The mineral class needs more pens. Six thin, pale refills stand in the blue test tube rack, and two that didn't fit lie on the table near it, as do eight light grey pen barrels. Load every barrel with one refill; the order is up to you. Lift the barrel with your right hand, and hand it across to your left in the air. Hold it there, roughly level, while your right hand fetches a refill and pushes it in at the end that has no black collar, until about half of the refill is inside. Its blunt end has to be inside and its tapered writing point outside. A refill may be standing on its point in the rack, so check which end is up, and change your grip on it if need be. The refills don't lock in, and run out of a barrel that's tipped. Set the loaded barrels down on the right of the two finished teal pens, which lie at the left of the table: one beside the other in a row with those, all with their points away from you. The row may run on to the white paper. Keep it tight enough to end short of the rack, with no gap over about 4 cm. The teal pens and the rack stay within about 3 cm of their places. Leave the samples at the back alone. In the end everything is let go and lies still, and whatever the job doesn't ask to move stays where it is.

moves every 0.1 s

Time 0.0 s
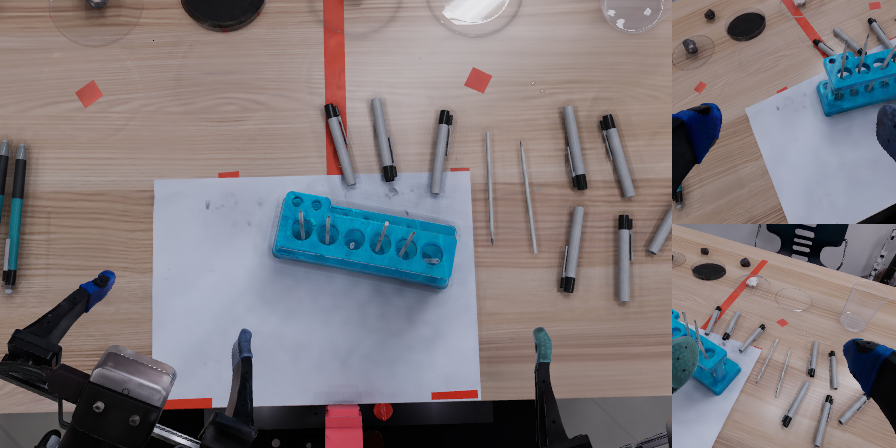C582 R546624258469524592593488534095e563578167 L473634258528545585591516462094e451586166

R501503502497501500460
R502505504495503500460
R503509508491505501460
R505513512487506501462
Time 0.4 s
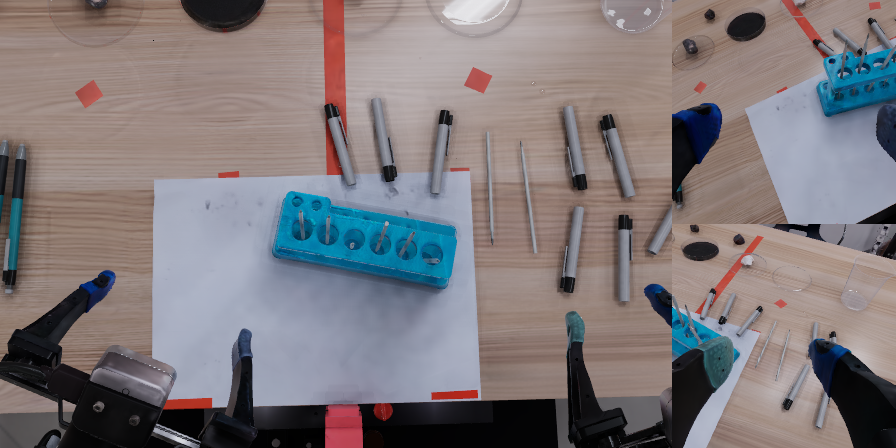C582 R547628259473534590594490532049e563578168 L473634258528545585591516462094e451586166

R505514514486507501475
R505514515485507501490
R506514516485508501500
R505513516485508501500e495525514
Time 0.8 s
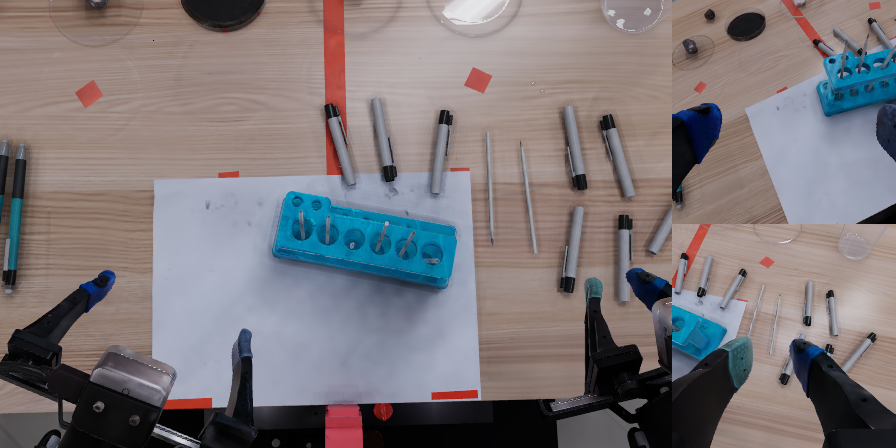C582 R551637263484558580598497522024e562586172 L473634258528545585591516462094e451586166

R504515515485508501500
R504514516485508501500
R504515516485508502500
R505515517485508502500
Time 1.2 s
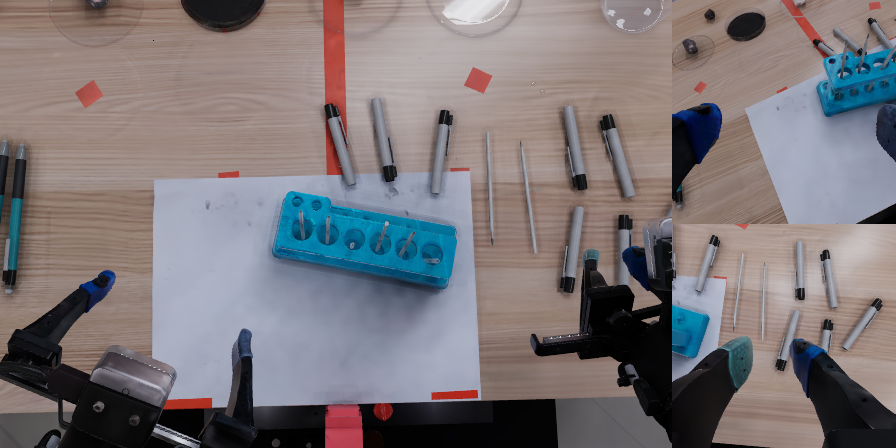C582 R553645268493577564600502510024e561597181 L473634258528545585591516462094e451586166

R505516516484508501500
R505516516484507501500
R504517515484507501500
R504517514484507501500
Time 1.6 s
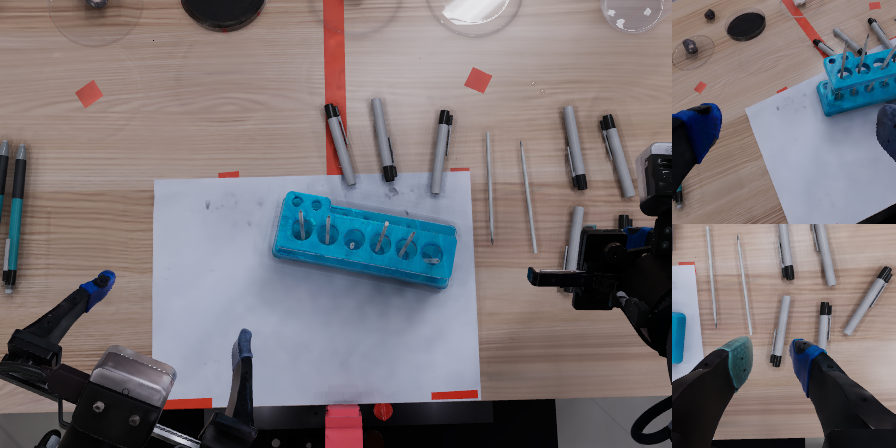C582 R556653272498590543600503498024e561605195 L473634258528545585591516462094e451586166

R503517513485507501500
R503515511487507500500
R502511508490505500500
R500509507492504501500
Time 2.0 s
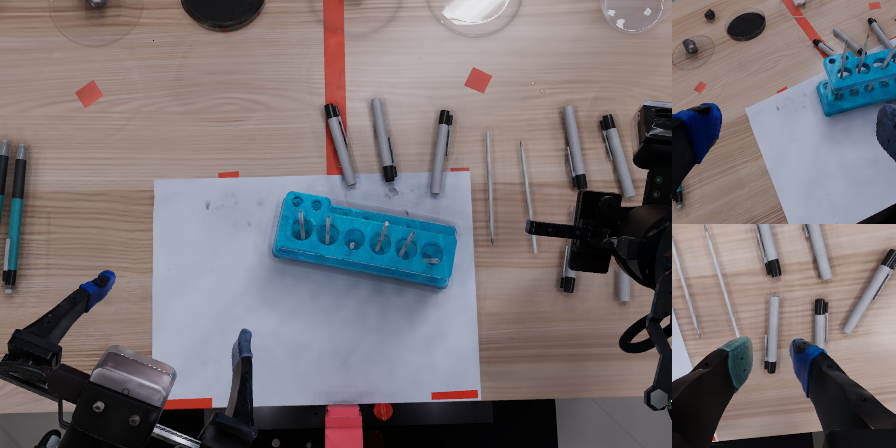C582 R557659275502596527599501490024e561609206 L473634258528545585591516462094e451586166

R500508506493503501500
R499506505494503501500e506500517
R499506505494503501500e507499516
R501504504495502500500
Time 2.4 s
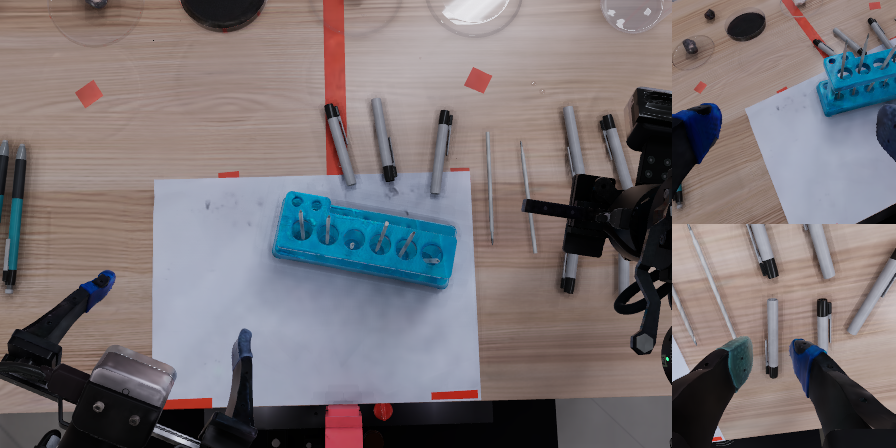C582 R558662276502599516599500485024e561609213 L473634258528545585591516462094e451586166

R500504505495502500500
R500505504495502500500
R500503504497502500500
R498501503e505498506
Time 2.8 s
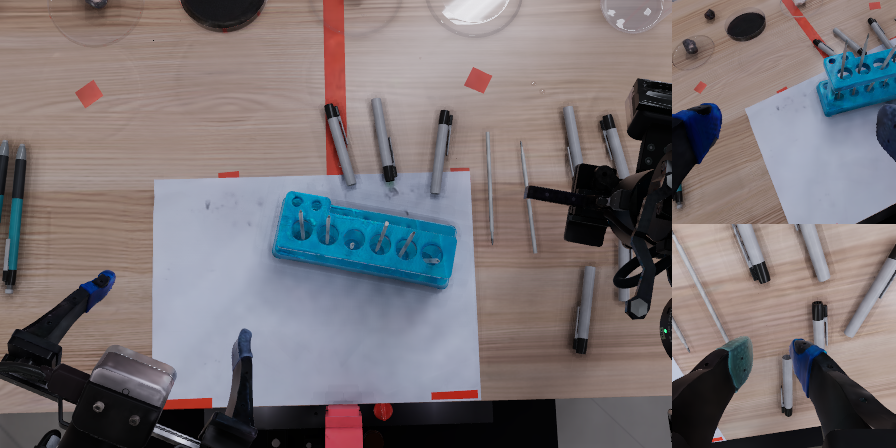C582 R559664276503599510598499482024e561609217 L473634258528545585591516462094e451586166

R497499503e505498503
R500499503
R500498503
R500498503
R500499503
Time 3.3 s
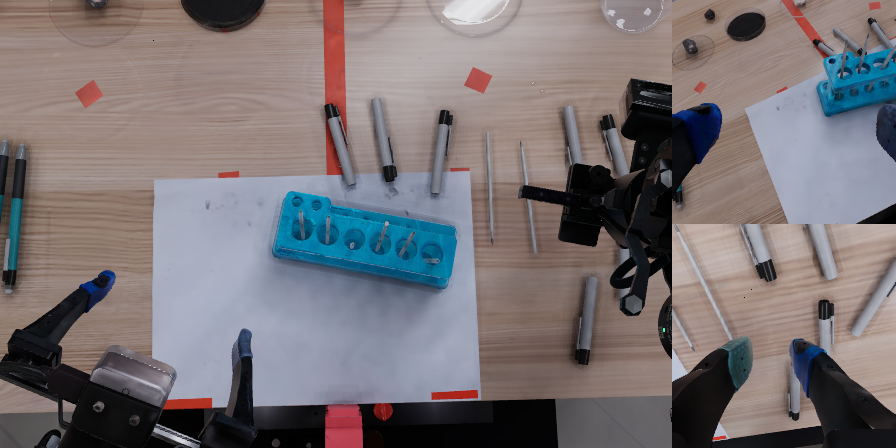C582 R558664276502600509598499482024e562609217 L473634258528545585591516462094e451586166

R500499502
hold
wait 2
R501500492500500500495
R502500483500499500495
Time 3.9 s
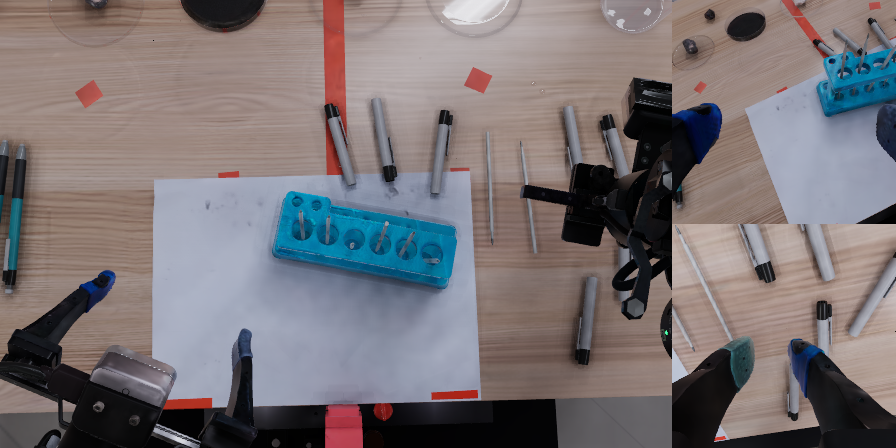C582 R558664275503599510598499482021e563609216 L473634258528545585591516462094e451586166

R503501476
R503501476
R502501479e513493482
R501501483e514492486
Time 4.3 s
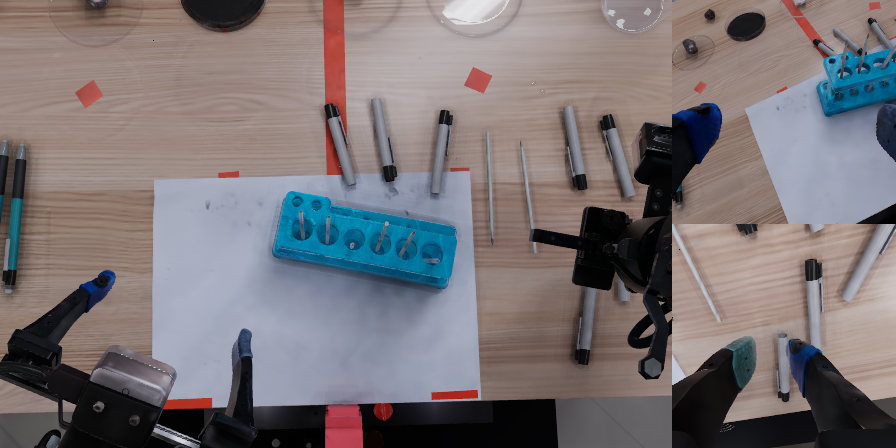C582 R560664267503599510598499482020e566607208 L473634258528545585591516462094e451586166

R502501486499498500500
R500501488
R500500490
R500500491
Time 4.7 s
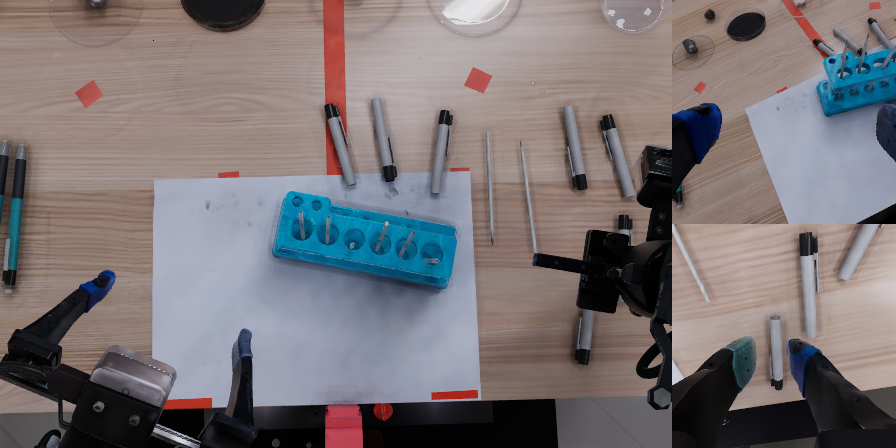C582 R560664263502600510599499483020e569605205 L473634258528545585591516462094e451586166

R501501491
R501501491e510493494
R500500493e511493496
R500500496
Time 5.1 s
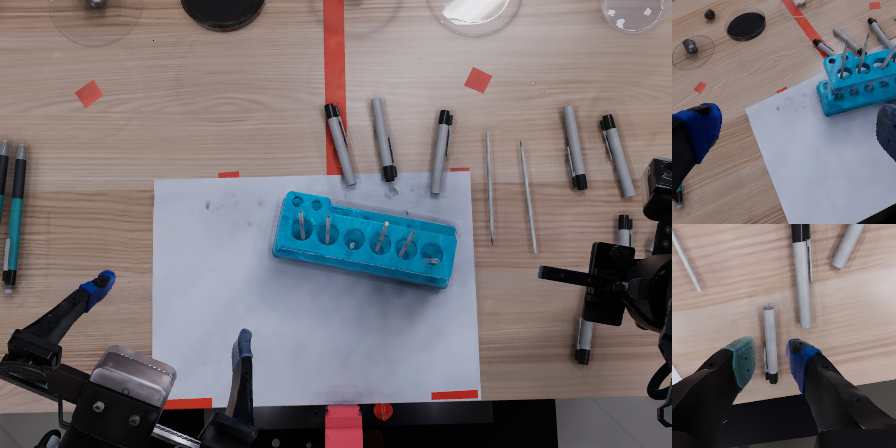C582 R561664261502599510599499483020e571603203 L473634258528545585591516462094e451586166

R498501497
R499501498
R499501498
R499501498
hold
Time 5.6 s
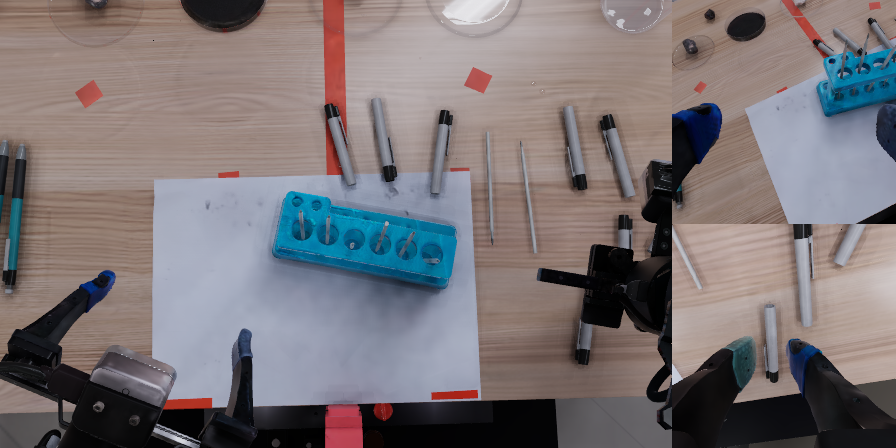C582 R561664261502600510599499483020e571603203 L473634258528545585591516462094e451586166

hold
hold
hold
R498509499500498500500 L501499502498501499460
R496517499 L503499503495503498460
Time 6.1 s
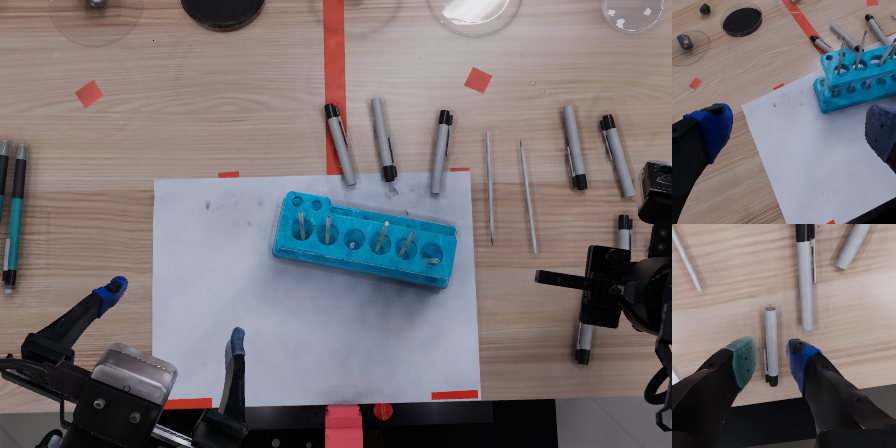C582 R560665261502599511599499485020e571603203 L474635257529547584591514461081e451586166

R496523497499498500500 L505495508493506496460
R496523499 L507494511490507494469
R499515501 L508492513489508493481
R499507501 L509491514489509493493
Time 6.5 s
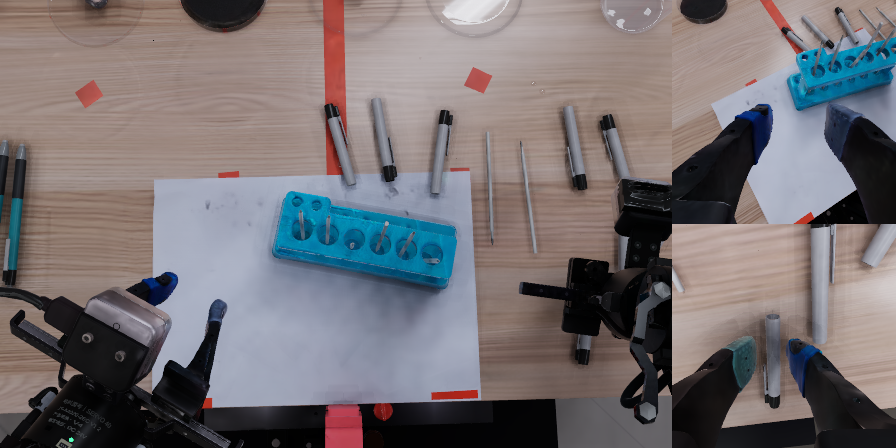C582 R559673259502600509599499486020e569605204 L477634260543557570587495451031e446592172

R499502503501500500480 L508491515489509494500
R499501503501500500480 L508491515488509493500
R499500502500500500492 L508491515488510493500
R499500502500500500492 L507493515488509494500
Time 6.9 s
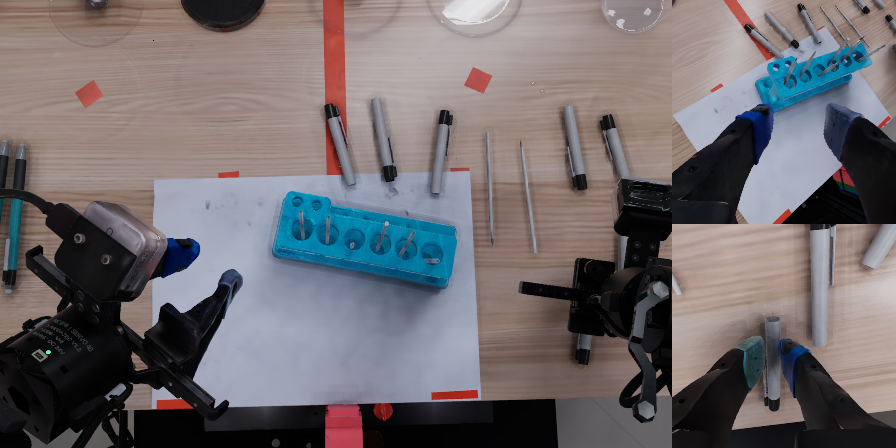C582 R559674259502600510599499486009e569605204 L481631264557563553579476443031e441599183

R499492502501500501492 L506495514488508494500
R498484502 L507495512489508494500
R495473502503503505492 L504497510492506496500
R493466502504506509492 L502498507495504498500
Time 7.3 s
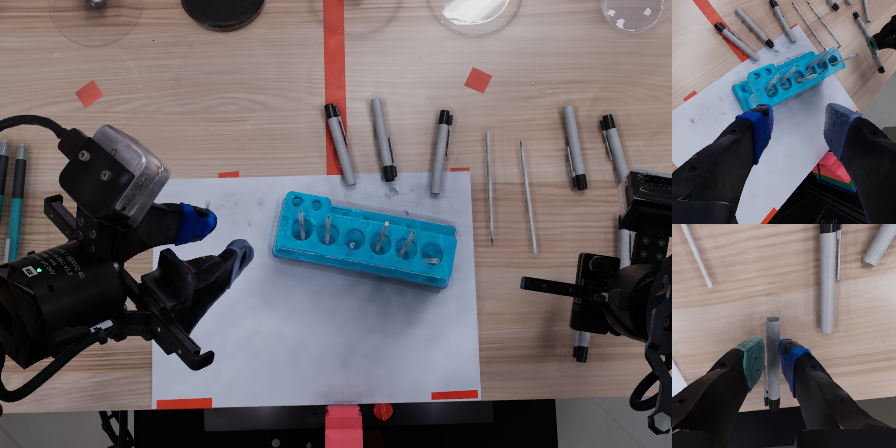C582 R557666260496599512599506484009e570604202 L484629268568564535569460440031e436603197

R496475502504504507492 L501500504497502499500
R494476503505504508492 L500500502
R489471502505506512492e507492489
R492476503505505509492e507493492
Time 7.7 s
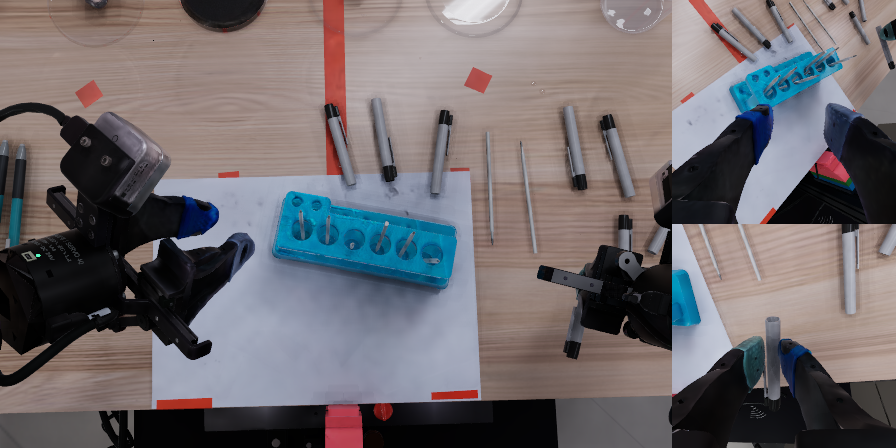C582 R553655262483597519595521478009e572602198 L484629269569564534568458440031e436603199

R490479505505505508492
R481476508506507512492
R485481507505506509492
R482486508504505509492
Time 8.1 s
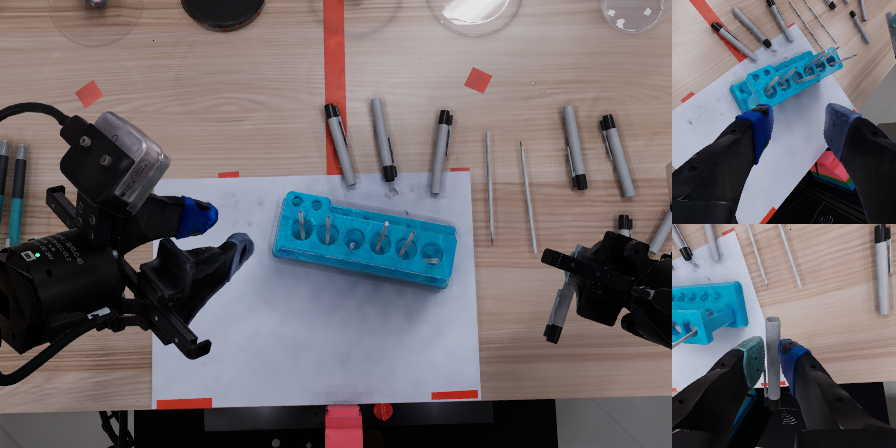C582 R548648264474593528591533474009e571601196 L484629269569564534568458440031e435603200

R475485511505506512492
R478486511505505511492
R479487514505506509492
R474488518506507511492
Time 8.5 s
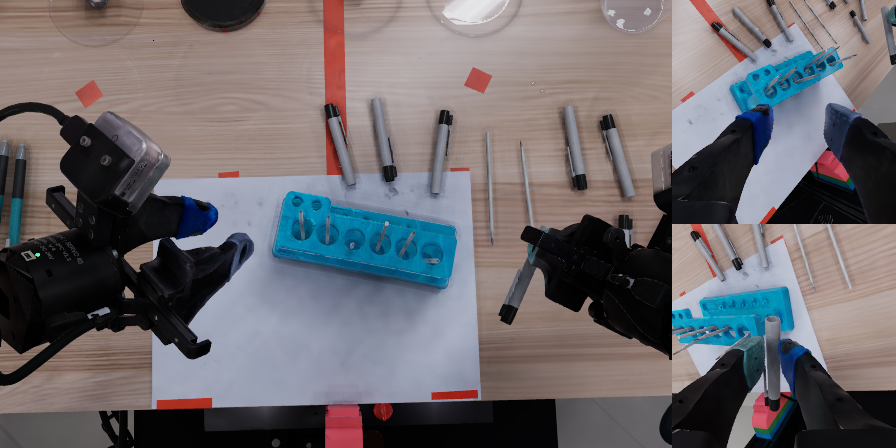C582 R538643269462585536581550468009e564605196 L484629269569564534568458440031e435603200

R473488516506505511492
R473489515505505510492
R470488517506506511492
R472489516505505511492
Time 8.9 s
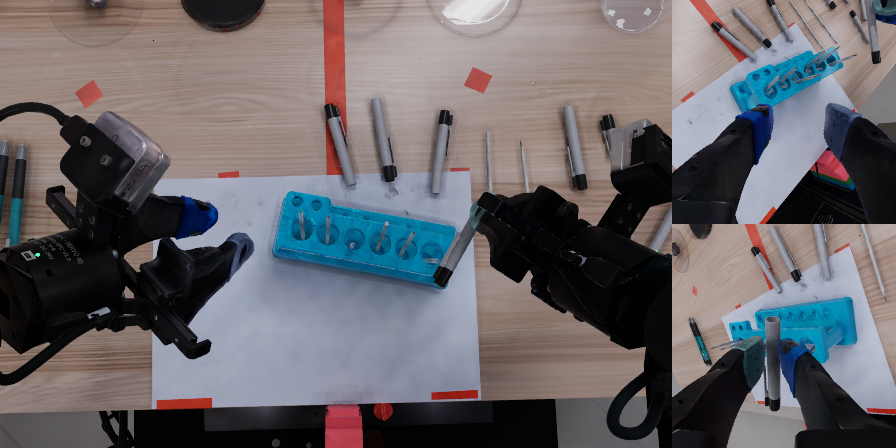C582 R527639274454577544571562467009e557608197 L484629269569564534568458440031e435603200

R473489515505506511492
R471489517506507511492e472505504
R472490514504505511492
R473490515505505511492
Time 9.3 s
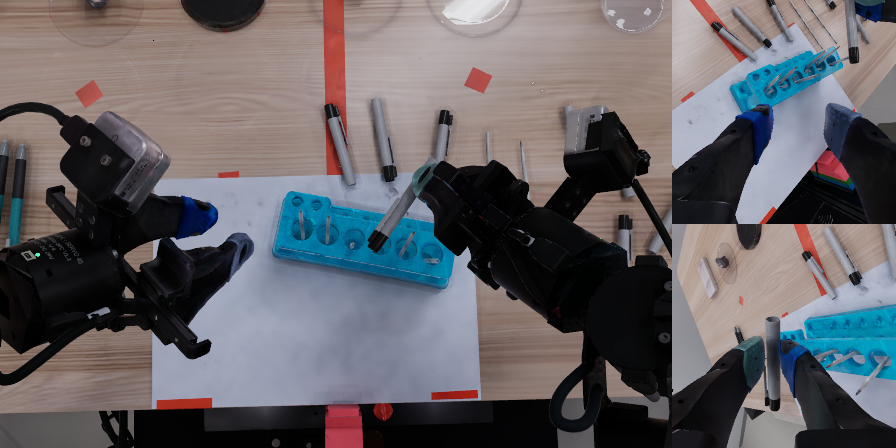C582 R516635279447566553558574466009e547610198 L484629269569564534568458440031e435603200

R471489517506506511492
R472489514505504511492e490501504
R471490507504504510492e495500500
R469493501504504507492
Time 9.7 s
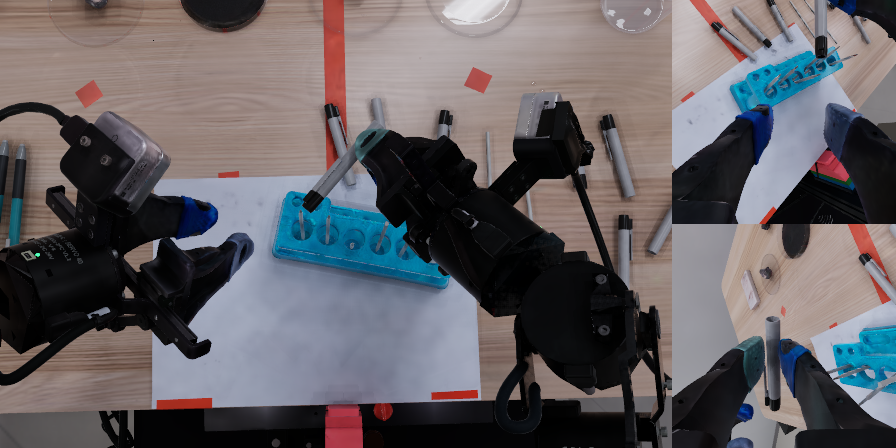C582 R503630285443552564542585469009e541610198 L484629269569564534568458440031e435603200

R469494497502503508492
R476498491501501505492
R483501487e508497491
R486501485e514499492
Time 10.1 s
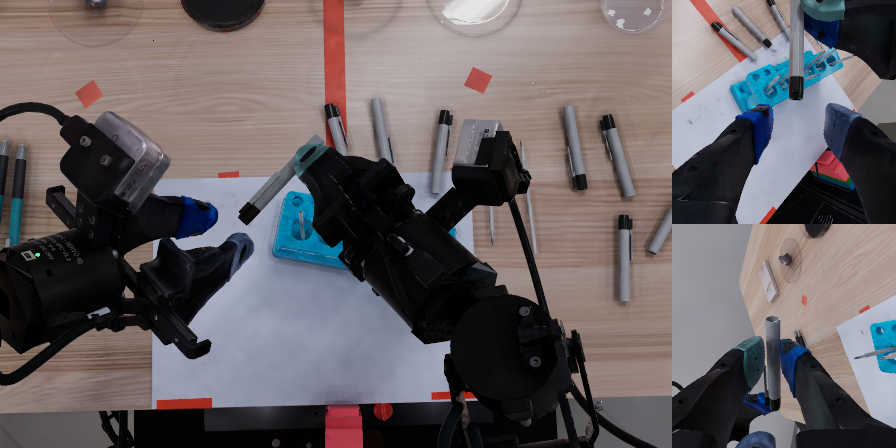C582 R494629282441547566536588469009e538608195 L484629269569564534568458440031e435603200

R489501487
R491500491
R493501493
R495500494e514501500
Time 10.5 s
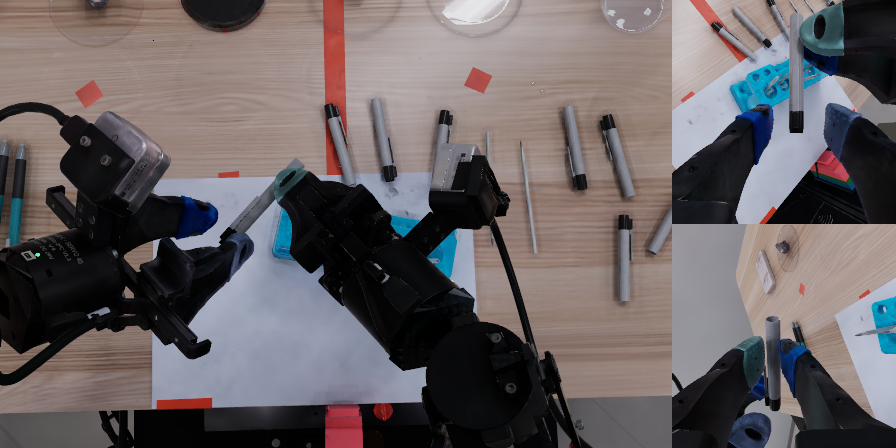C582 R491630278441548565537588469009e539608193 L484629269569564534568458440031e435603200

R495499494e517502502
R495500494
R494498495
R496500496
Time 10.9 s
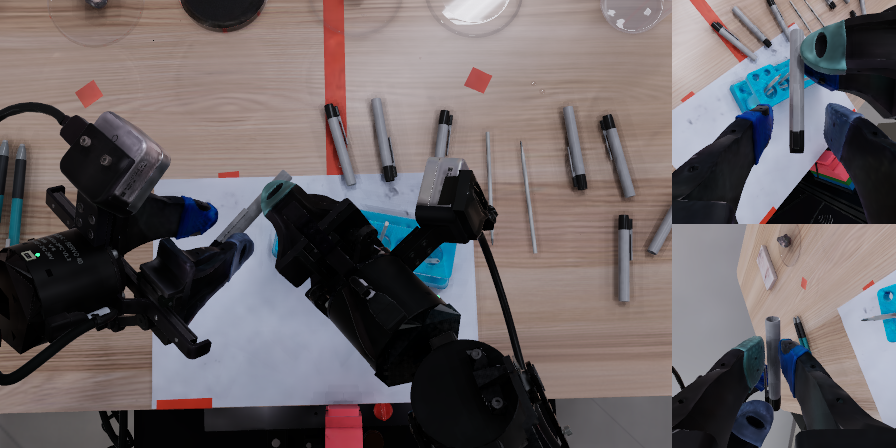C582 R489629276441547565536588469009e543608193 L484629269569564534568458440031e435603200

R498501497e507501501
Re507501502
hold
hold
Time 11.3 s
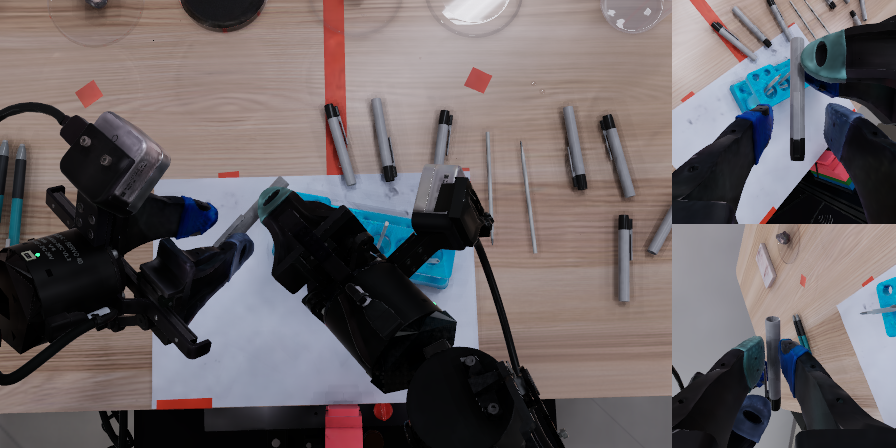C582 R488630275441547565536588469009e545608193 L484629269569564534568458440031e435603200

hold
L500502499500500500487
L501503499500500500487
L501502499500500500475
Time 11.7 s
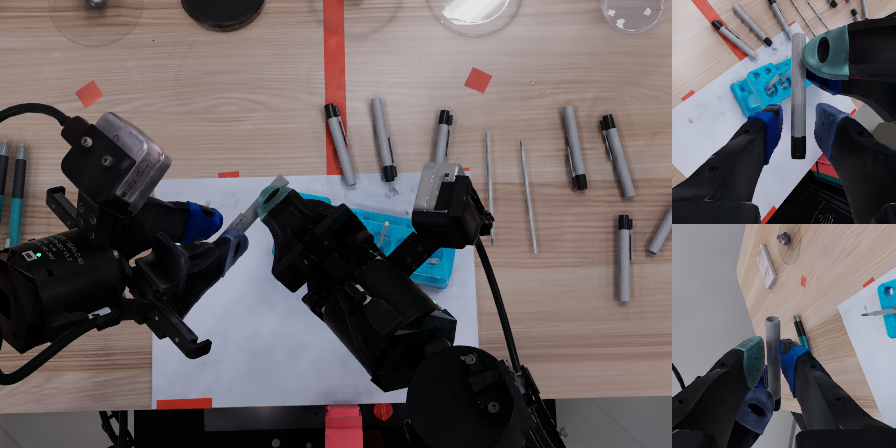C582 R488629275441547565536588469009e545608193 L484630269569565533568458440014e435603200

L501501500500500500481
L500501500500500500492
Re505501502 L500501499500500500492
R500499500500500500516e505501502 L500501499500500500492
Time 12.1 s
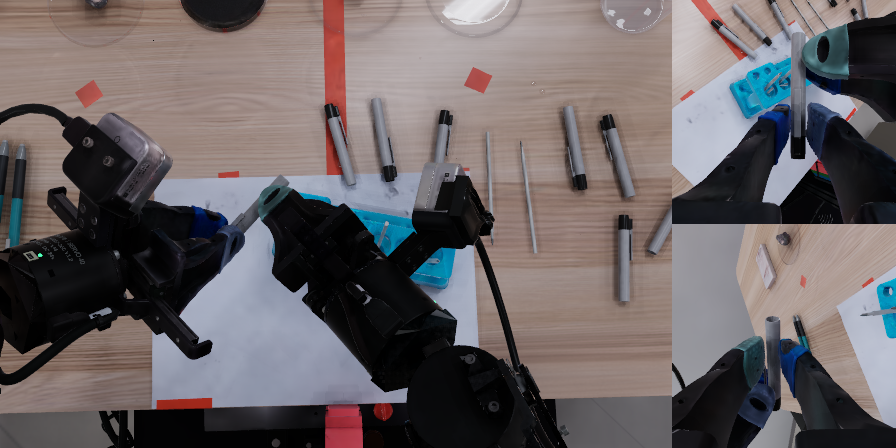C582 R488630275441547565536588469010e546608193 L484630269569565533568458440009e435603200

R500499500500500500516 L500500500
R508495496500501500511
R515491492
R524491488503496500494
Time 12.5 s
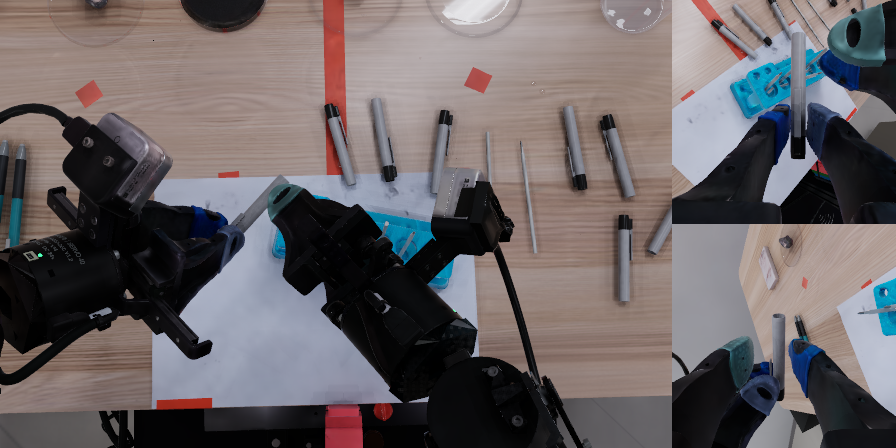C582 R492627273440546565536589471022e549607192 L484630269569565533568458440009e435603200

R529490486507491500494
R524497492511489499500
R513503497513487500500e515495498
R510509499512486499500e508499502
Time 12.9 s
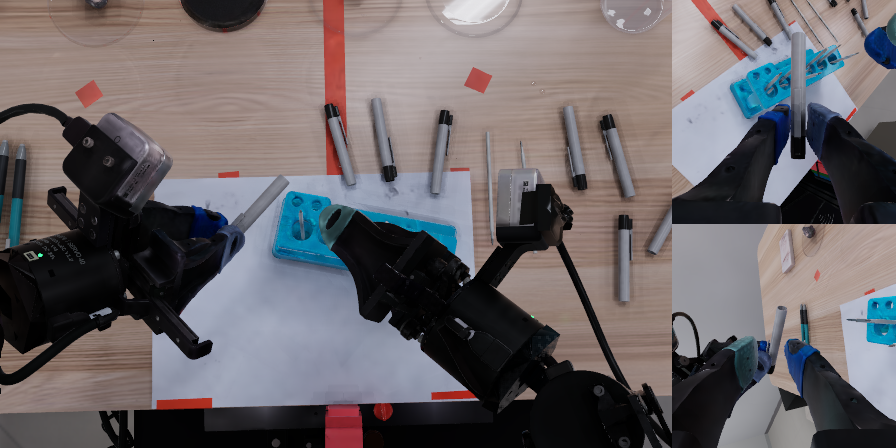C582 R499624271428534560538592494018e559604190 L484630269569565533568458440009e435603200

R511511500512487499500
R510509501512486499500
R511508502512486499500
R511507503513487499500e505504514
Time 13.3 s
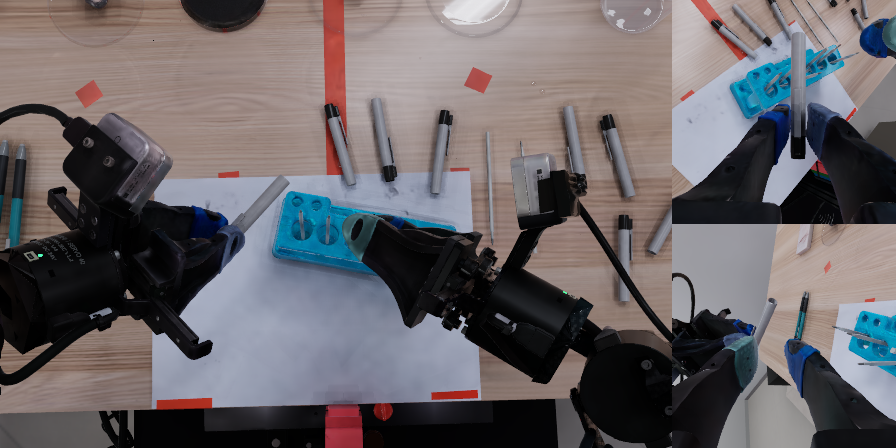C582 R502627271417525550537591517018e564604194 L484630269569565533568458440009e435603200

R511508502513487499500e502505515
R510507503513487500500
R510506503513487500500
R511507504513487500500
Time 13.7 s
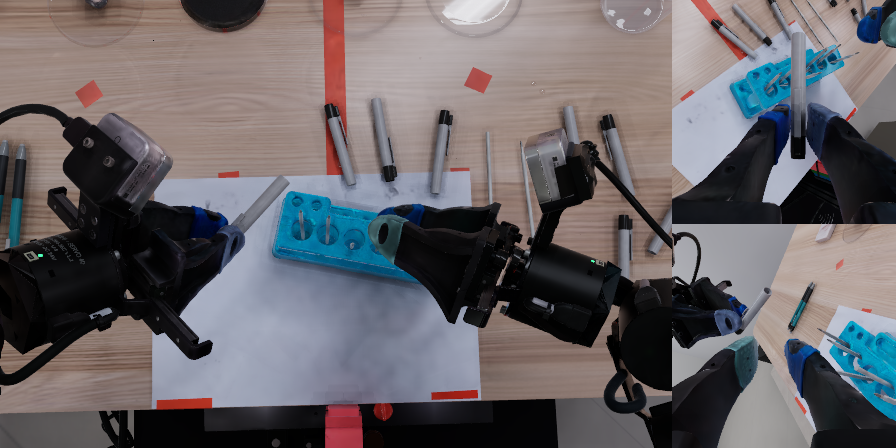C582 R506630271407515535530584545018e568605203 L484630269569565533568458440009e435603200

R509507502513486500500
R501502503511488497500
R507505499507493496500e562436584
R506504498504497499500e539441578
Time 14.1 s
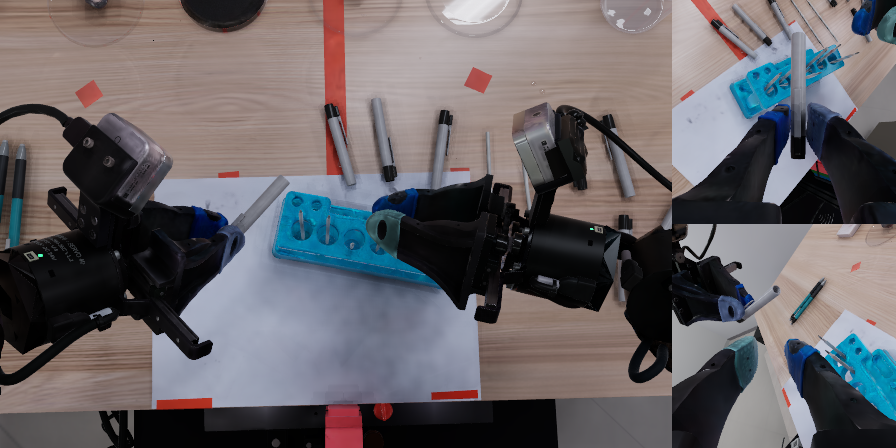C582 R504629271403511523522577560018e582596220 L484630269569565533568458440009e435603200

R514509498e525452557
R521511501500503496500e517464538
R520509503499503496500
R510504503499501497500
